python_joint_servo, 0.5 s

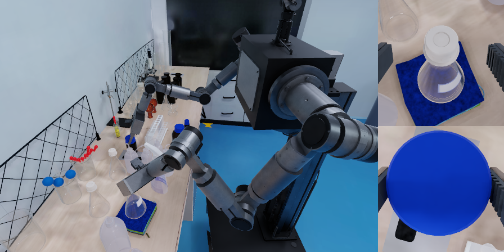R joints 140 -99 -89 -58 -7 83 -1, 672 -213 113, 43 4 -90, 9 -100 0, 53. L joints -106 -99 110 -125 -15 103 17, 566 189 248, 48 -49 -73, -71 -70 0, 57. Torso joints 653. Base. Camera 401 695 806, -3 -82 -56, -100 4 0
right.servo_j([2.446, -1.732, -1.545, -1.006, -0.120, 1.442, -0.023])
right.gripper.move(0.053)
left.servo_j([-1.856, -1.731, 1.914, -2.179, -0.255, 1.795, 0.290])
left.gripper.move(0.057)
torso.move(0.653)
base.move(0.000, 0.000, 0.000)

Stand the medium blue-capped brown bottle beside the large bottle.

right.servo_j([2.462, -1.729, -1.543, -1.037, -0.110, 1.492, -0.046])
right.gripper.move(0.012)
